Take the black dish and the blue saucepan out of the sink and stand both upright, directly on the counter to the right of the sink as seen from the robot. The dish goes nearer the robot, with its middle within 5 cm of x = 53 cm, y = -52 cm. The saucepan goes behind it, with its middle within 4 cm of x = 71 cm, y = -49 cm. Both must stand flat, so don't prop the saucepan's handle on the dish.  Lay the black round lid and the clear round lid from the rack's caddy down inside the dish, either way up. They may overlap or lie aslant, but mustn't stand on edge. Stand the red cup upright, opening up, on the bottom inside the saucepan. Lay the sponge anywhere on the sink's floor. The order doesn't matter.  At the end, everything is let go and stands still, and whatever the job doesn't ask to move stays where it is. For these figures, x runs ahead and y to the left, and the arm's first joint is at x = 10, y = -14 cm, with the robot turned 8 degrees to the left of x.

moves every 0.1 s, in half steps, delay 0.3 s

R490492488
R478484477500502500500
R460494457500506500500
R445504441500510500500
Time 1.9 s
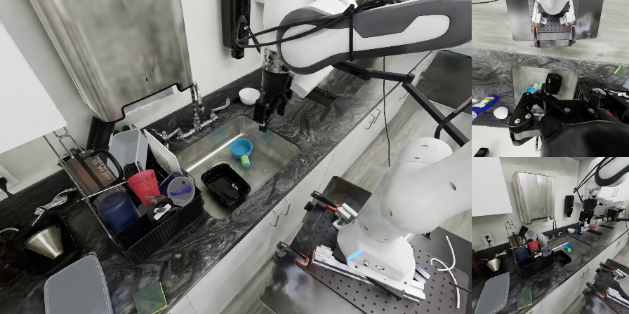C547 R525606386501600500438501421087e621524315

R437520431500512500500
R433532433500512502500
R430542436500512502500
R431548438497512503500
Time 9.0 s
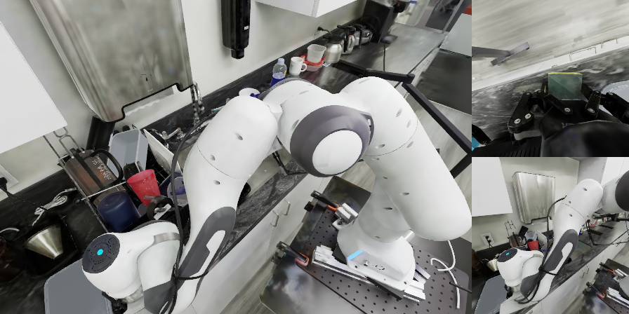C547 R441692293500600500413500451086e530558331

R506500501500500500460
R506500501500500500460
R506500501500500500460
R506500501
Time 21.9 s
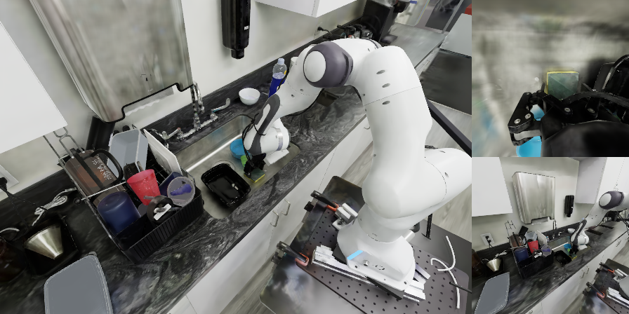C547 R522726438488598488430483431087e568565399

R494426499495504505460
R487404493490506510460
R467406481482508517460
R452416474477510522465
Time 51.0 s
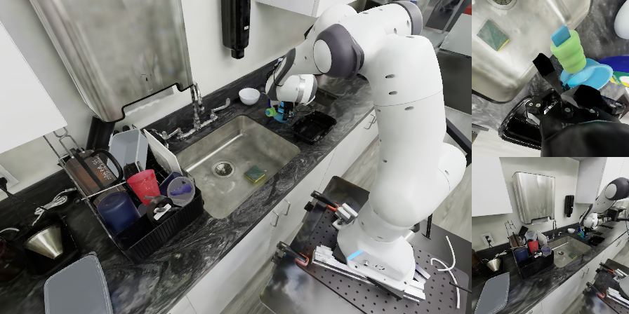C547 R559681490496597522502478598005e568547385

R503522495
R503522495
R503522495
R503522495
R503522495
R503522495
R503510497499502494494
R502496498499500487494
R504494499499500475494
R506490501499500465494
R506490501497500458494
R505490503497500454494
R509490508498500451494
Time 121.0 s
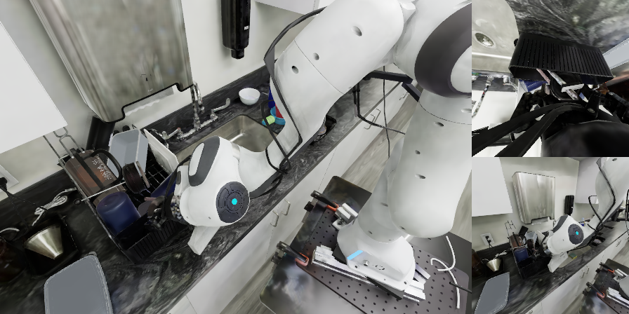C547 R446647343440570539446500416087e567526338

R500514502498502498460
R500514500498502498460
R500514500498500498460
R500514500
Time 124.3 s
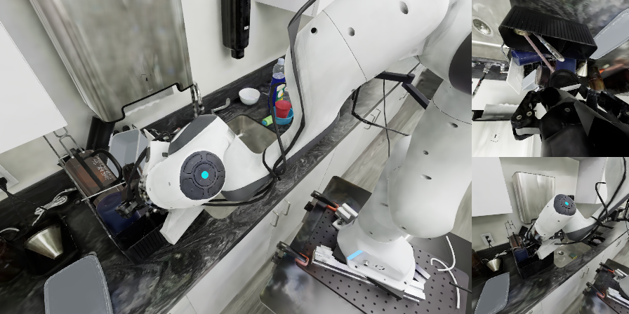C547 R436625339441571539446501416075e574523334

R532480521495502495490
R554470536493502492490
R574462546494502491490
R587460551494500491490
R593460554494500491490
R596470557496500491490
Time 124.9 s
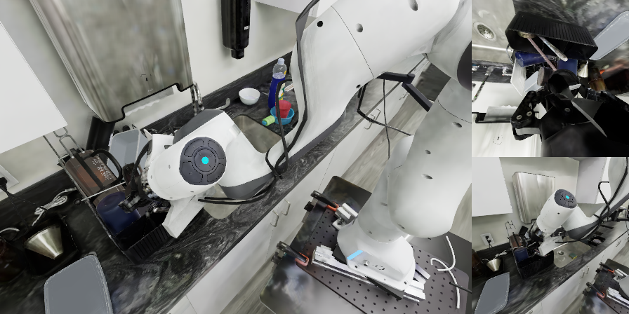C547 R440623342443574536445499416075e577522333

R596480559496502491490
R594494559496500491490
R591502554492500488490
R587508553491500486490
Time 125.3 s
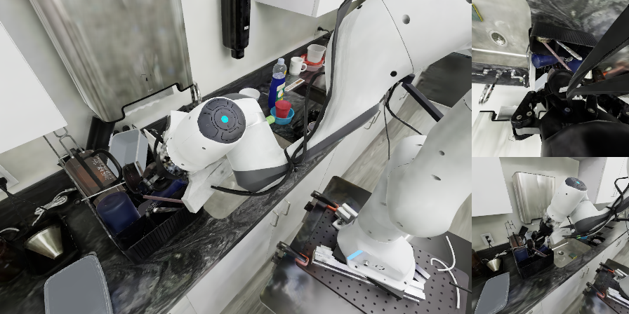C547 R451618351448578533444498417075e589520330

R583512550489500485490
R583516550489500483490
R583520550489500483490
R586522549490500481490
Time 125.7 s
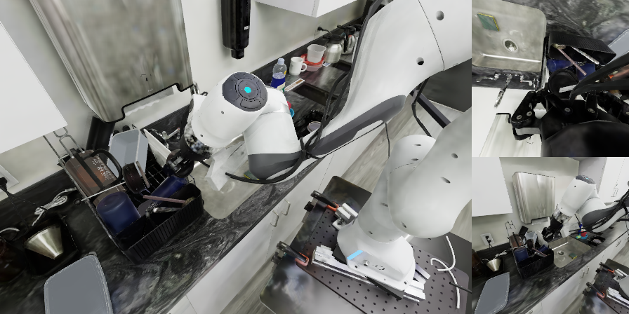C547 R463618361452582531443498418075e599519328

R584524548490500481490
R584524548490500481490
R582524546490500481490
R582524546488500481490
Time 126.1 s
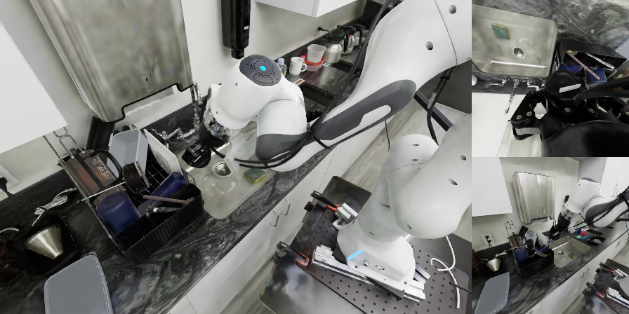C547 R474620371457586527442497419075e605519329

R580524546488500481490
R580524546488498481490
R578524545488498481490
R576524545485498483490
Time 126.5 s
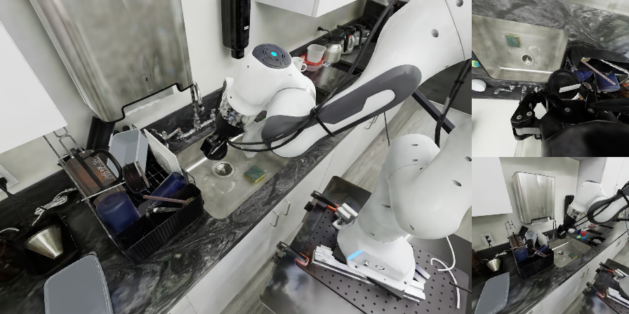C547 R485623381463590523441497420075e610520331

R576524545485498483490
R576524547485498483490
R576524547486500481490
R577522549488500481490
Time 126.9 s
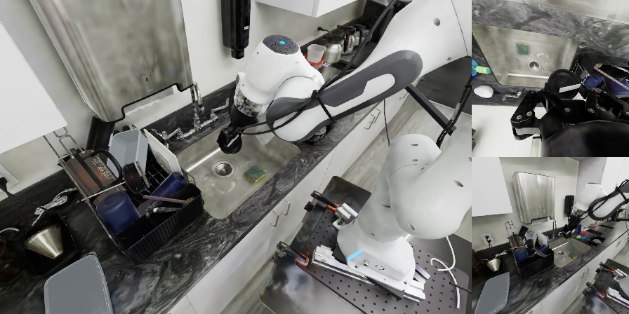C547 R496626391470593519440497420075e613520332

R576520555488500481490
R575518559487500483490
R575516561485500483490
R573518562486500481490
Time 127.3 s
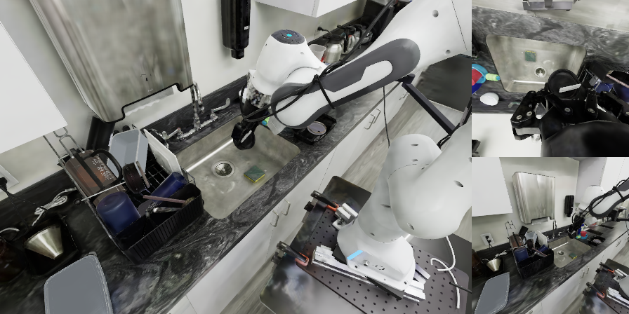C547 R507630399476596514439497421075e615521334

R572520564486500481490
R569522568488500479490
R569526570486500479490
R571526572487502477490
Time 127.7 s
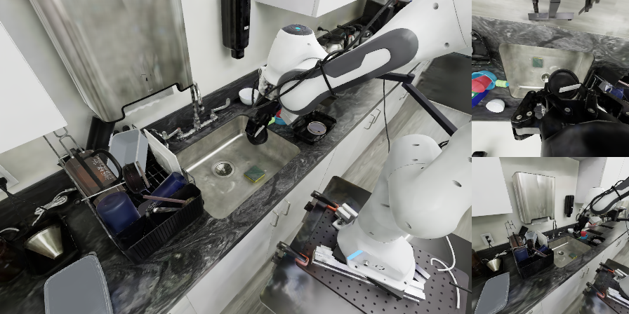C547 R518633408481598509439495421075e616521335

R570526574487502477490
R570526574487502477490
R570526574487500477490
R572526575487500477490
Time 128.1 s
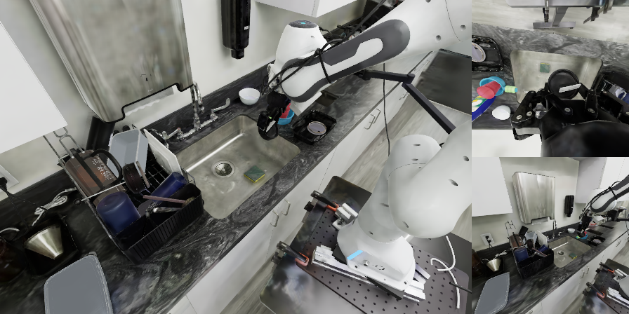C547 R529635417487599504438495422075e614521337

R574526577487500477490
R574526577487502477490
R574526577485502476490
R574526577485502476490
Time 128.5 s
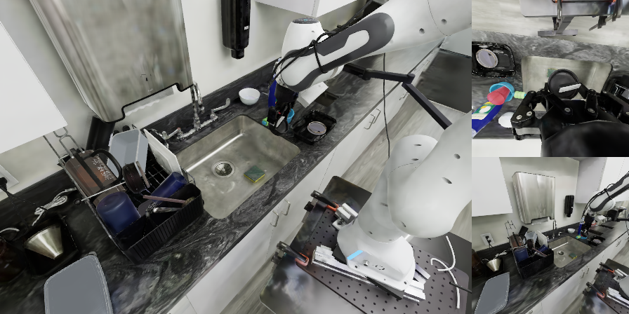C547 R539639426493600500437495422075e608520341

R574526577485500476490
R574528577485500474490
R574528577485500474490
R574530577483502472490
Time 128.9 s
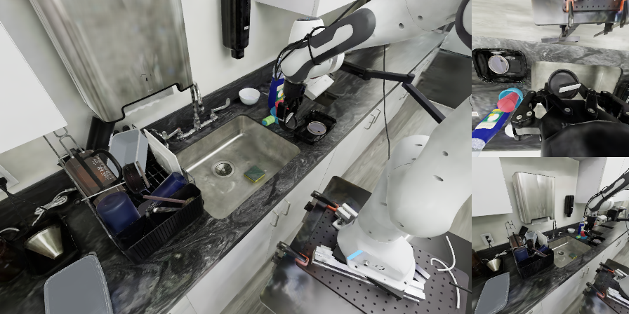C547 R550642436499600494436495423075e601520346

R572532577483502472490
R572534577482502472490
R571538579482502472490
R572540577480502469490
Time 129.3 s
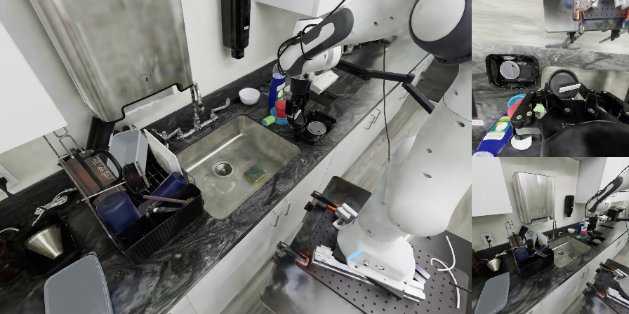C547 R561646445506599489435495424075e590522353

R570542576480500469490
R566548575480500471490
R560552572481500473490
R555558569483500476490
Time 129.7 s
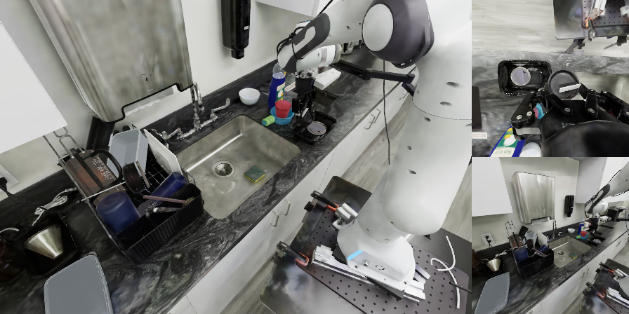C547 R571651454515597482434496425075e579528363

R552564564484500478490
R545570557486500479490
R538574551486502481490
R526574540486502481490
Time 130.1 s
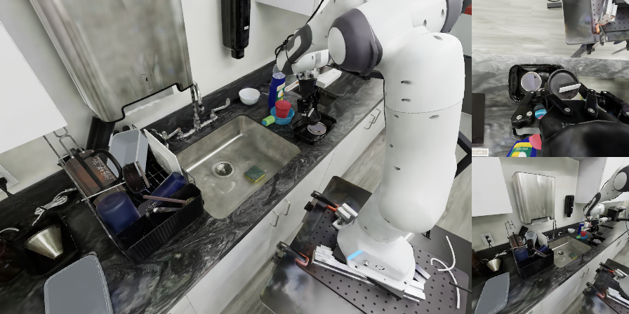C547 R581659463523594476433497426075e571537374

R516570532485500483490
R506550522487500485490
R499542516490500488490
R496534511492500490490
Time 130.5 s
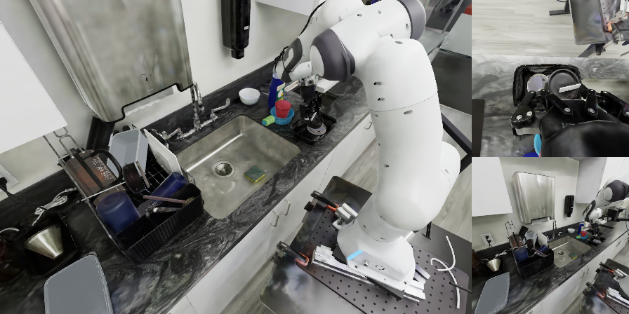C547 R588669469528592472432498427075e567547384

R494530507494500491490
R495528505493500492490
R495526505495502493490
R496524507495502493490
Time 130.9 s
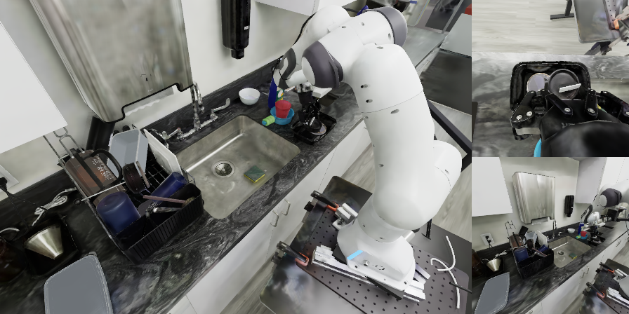C547 R589677471532590469432499426075e564553389

R496520507497502493490
R496520509497500493490
R494522509497500493490
R494520509499500494490
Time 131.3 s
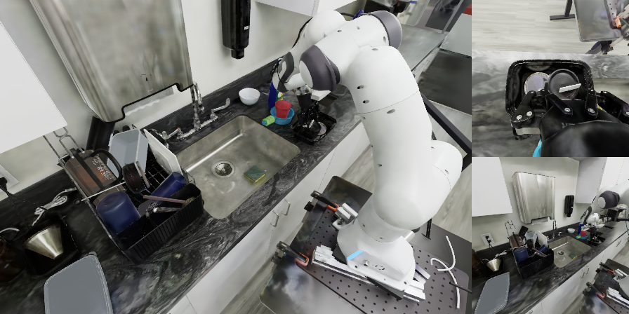C547 R589680470532589468432498426075e564556390

R496516509499500494490
R496512511499500494490
R496508511499500494490
R496508511
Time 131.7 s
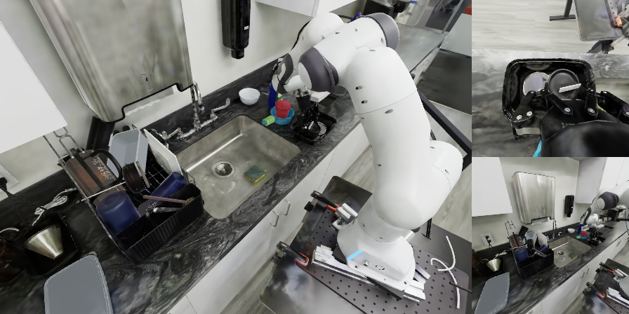C547 R589682470532589467432497426075e563557391

R496508511
R498506508
R499504504
hold
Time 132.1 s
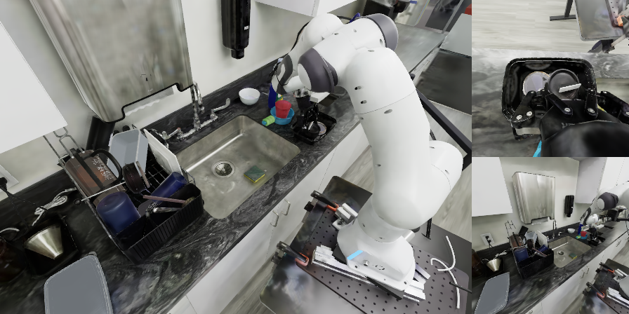C547 R588682471533589467433498426075e563558392

R502496498
R503492497
R503492497
R503494497
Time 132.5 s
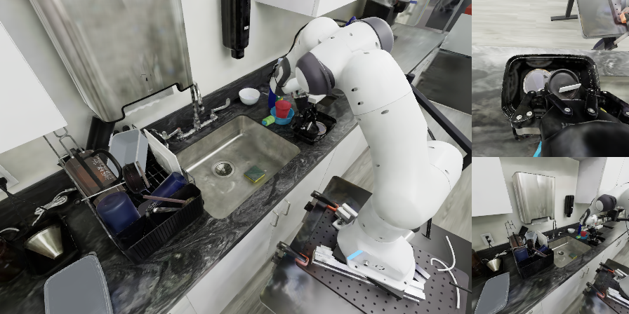C547 R588684472534588468433499426075e562560393

R503496497
R503496497
R501496496
R500498498
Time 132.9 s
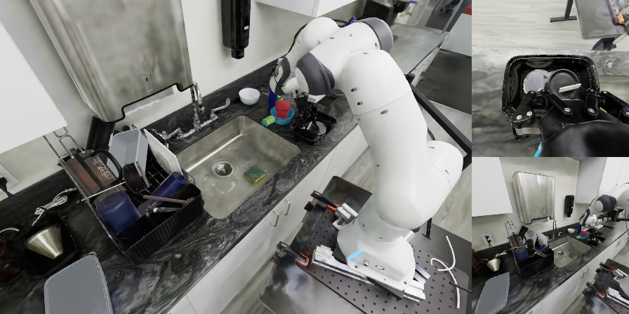C547 R588684472534588467432499427075e562560393

hold
R498498498
R498498498502500500514
R498498498502500500513
R498498498502500502513
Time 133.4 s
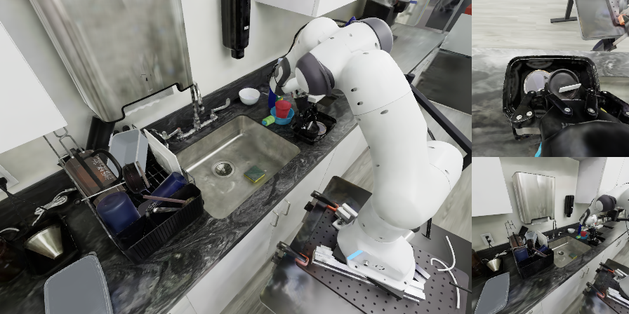C547 R588683472535588467432499426075e562560393

R498498498500500502508
R499498496
R499500496
R499500496
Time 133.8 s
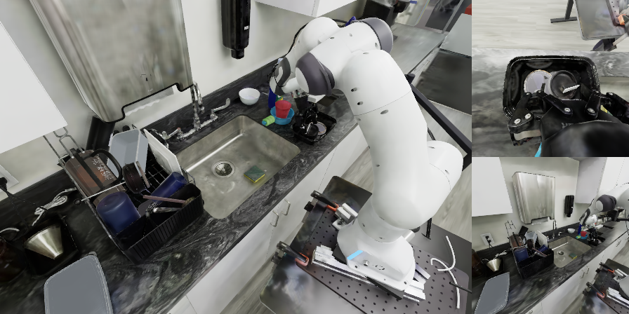C547 R588683472535588467432499426087e562560393

R499502496
hold
hold
hold
R502480500
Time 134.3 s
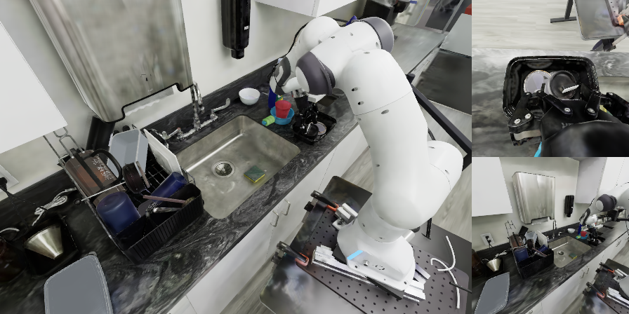C547 R588683472535588467432499427087e563559392

R502460502
R500422500
R499390496
R496368491
R493360486
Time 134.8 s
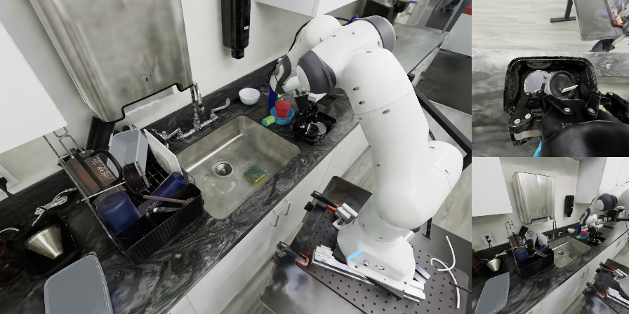C547 R588681472534588467432499426087e563558392

R491378484
R492400482
R495442485
R499474487501502494500
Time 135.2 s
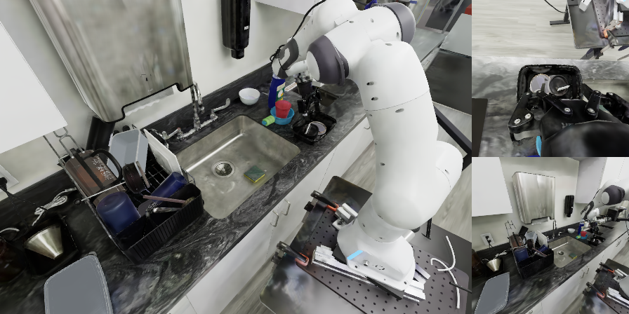C547 R587663472533588467433498426087e567550387

R502496490501502494500
R504504493499502494500
R505504497499500494500
R504500501501500494500
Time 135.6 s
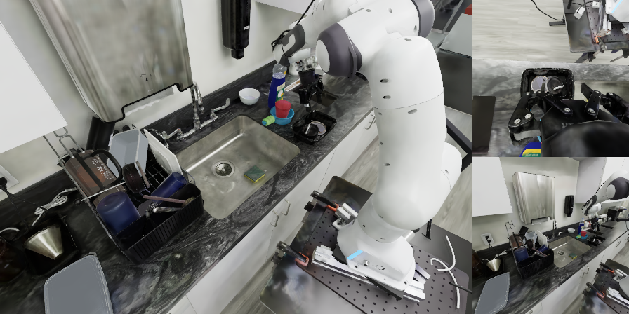C547 R586653470532589467432497426087e569544383

R502500502501500494500
R501502504
R501504504
R503506505
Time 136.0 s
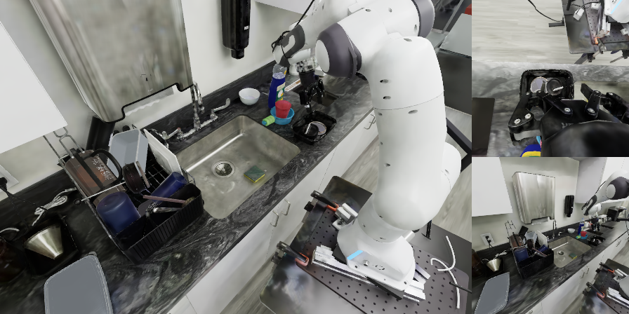C547 R586653469533588467432497427087e569544382

R505504505
R503502505
R501500506
R499498506
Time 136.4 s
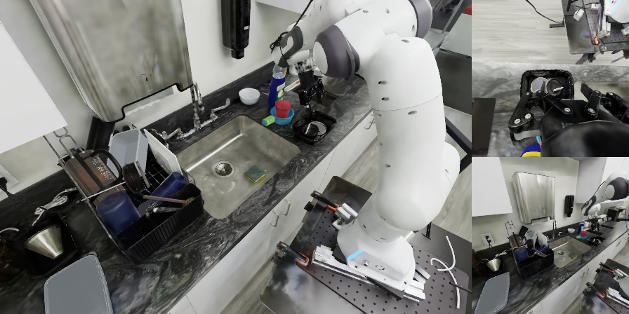C547 R586653469534588467432499427087e568544382

R497498505
R499500506
R499500504
hold
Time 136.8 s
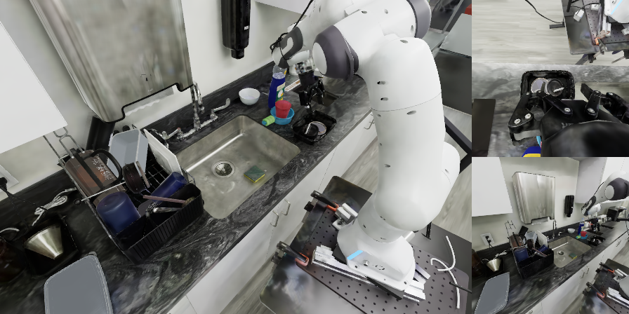C547 R587653469534588467432499427087e568544382

hold
hold
hold
hold
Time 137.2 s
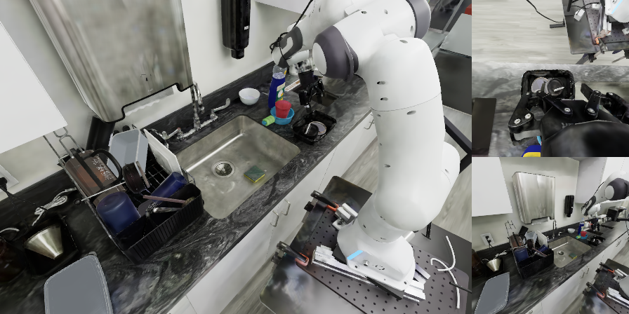C547 R586653470535588467432499427087e568544382

hold
hold
hold
hold
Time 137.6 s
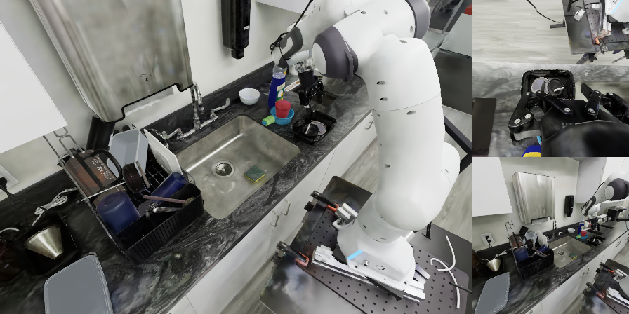C547 R587653470535588467432499427087e568544382

hold
hold
hold
hold
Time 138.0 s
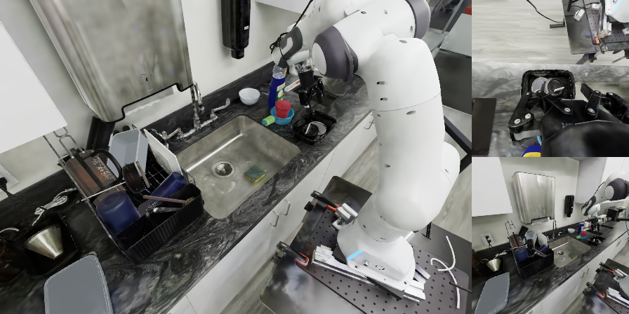C547 R587653470535588467432499427087e568544382

hold
hold
hold
hold
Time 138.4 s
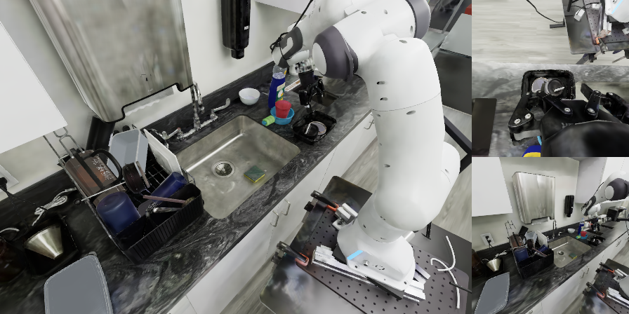C547 R587653470535588467432499427087e568544382

done
